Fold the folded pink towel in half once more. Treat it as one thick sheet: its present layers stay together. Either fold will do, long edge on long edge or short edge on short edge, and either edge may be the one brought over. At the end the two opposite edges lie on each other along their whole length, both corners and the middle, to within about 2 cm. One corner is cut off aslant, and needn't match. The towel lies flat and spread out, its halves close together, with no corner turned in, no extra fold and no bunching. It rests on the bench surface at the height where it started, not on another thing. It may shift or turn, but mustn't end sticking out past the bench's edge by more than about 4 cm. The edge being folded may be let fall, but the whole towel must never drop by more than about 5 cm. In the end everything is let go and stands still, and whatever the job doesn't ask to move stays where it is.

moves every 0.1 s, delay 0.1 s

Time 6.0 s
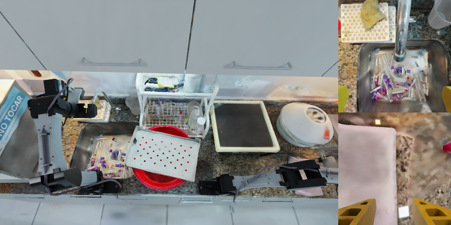C558 R709730300528589535596473493035 L405670355500588548600500501094

R502499501503500500500
R502500500503500500500
hold
hold
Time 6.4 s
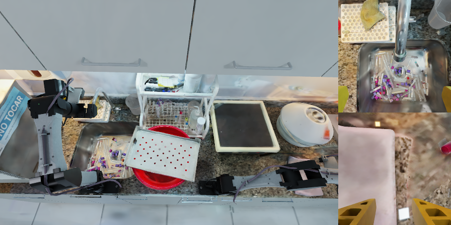C558 R709730300528589537596473492035 L405670355500588548600500501094

hold
hold
hold
hold
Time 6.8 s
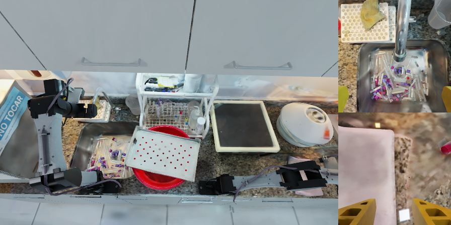C558 R709730300528588538596473492035 L405670355500588548600500501094

R500503499
R501505498
R501506498
R501508497
R502509496
R502509496
R501511496500501500500
